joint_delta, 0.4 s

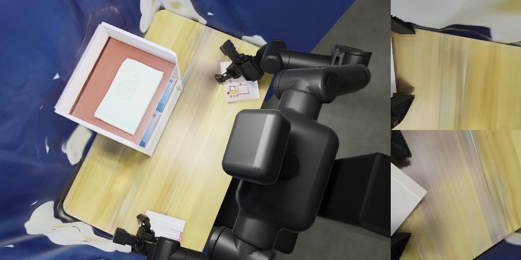R joints 45 -33 -17 -124 -69 41 -38, 250 -410 2, 45 -17 -88, -36 -93 0, 107. L joints 19 15 17 -126 12 78 -10, 327 376 5, 47 2 -88, 6 -100 1, 93. Camera 169 116 1287, 7 -16 -98, -92 -39 0

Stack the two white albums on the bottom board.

R577559537435551453472499 L618427550417562467592501
